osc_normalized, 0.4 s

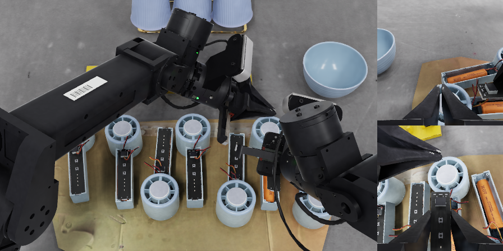R 353 -130 95, 64 19 -74, -6 -95 -29, 19. L 428 -123 99, -8 -88 -46, -99 11 -4, 0. Camera 2 -1 700, 55 1 -83, 1 -100 0

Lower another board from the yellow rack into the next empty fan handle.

[0.004, 0.018, -0.068, -0.088, -0.154, 0.020, 0.85, 0.009, -0.009, -0.027, 0.026, 0.058, -0.089, 1.00]
